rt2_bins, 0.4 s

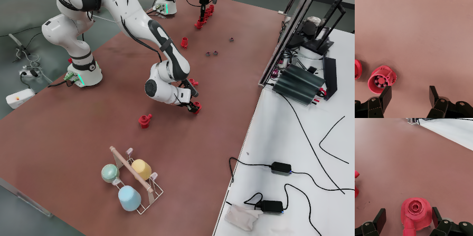R 667 -435 64, 40 64 -66, 82 -56 -4, 77. L 370 386 120, 2 -4 -100, 34 -94 4, 60. Camera 853 -1126 859, -22 56 -80, 89 44 6

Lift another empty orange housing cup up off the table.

0 130 130 126 128 128 128 21 149 96 128 128 129 126 75
